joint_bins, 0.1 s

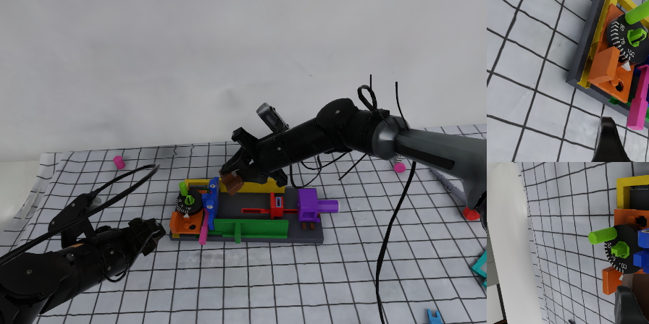R joints 30 122 -94 62 46 0, 409 72 147, 13 79 -60, -11 -59 -80, 22. L joints -9 66 -23 -59 10 17, 281 214 129, 67 -27 -69, 24 -80 55, 41. Camera 24 39 577, 69 2 -72, -1 -100 -4

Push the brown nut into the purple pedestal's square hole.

131 126 133 140 129 127 0 120 127 130 119 119 122 90
